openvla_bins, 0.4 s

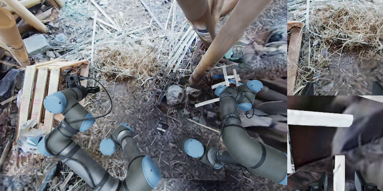R 703 11 1040, 8 24 97, 27 93 -25, 45. L -328 -51 748, 2 -28 96, 100 -1 -2, 87. Camera 1141, -4 -25 -97

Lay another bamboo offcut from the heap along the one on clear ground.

169 105 101 131 104 46 161 128 128 128 128 128 128 254
